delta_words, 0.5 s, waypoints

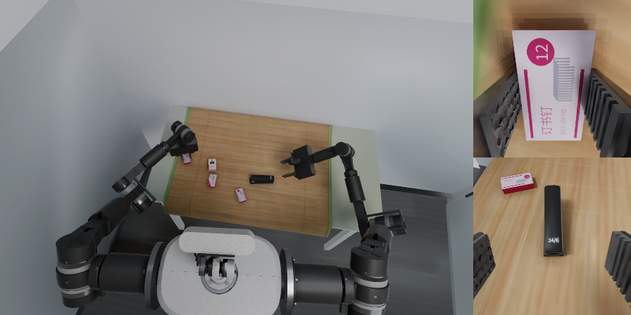R 233 1242 608, -76 65 -3, -3 0 100, 67. L -267 1362 741, 0 100 0, 97 0 25, 36. Camera 1383, 0 88 48, 100 0 0

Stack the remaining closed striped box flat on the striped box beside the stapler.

R right 0 tipaway 0 open 1 L right 11 up 32 near 8 tipaway 0 close 36
